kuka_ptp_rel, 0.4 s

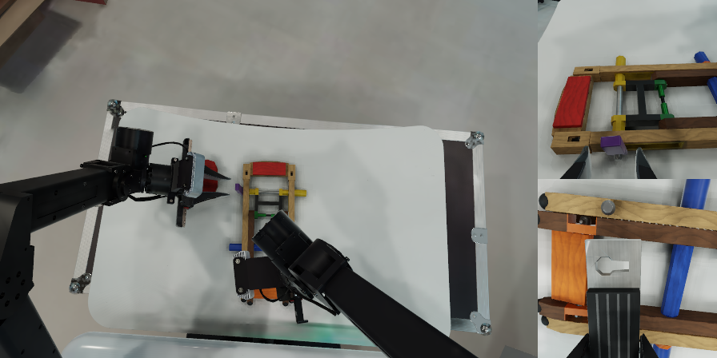R joints 49 109 64 -38 -6 -51, 212 -29 60, -5 15 -99, 98 18 -2, 29. L joints -7 126 61 -2 65 69, 363 103 58, 3 -93 -37, -100 -4 0, 27. Camera 226 3 759, 22 1 -98, 7 -100 0

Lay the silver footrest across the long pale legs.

R: PTP_REL {A1 3.31, A2 2.17, A3 0.09, A4 2.65, A5 1.27, A6 6.12}
R: GRIP(0.0)
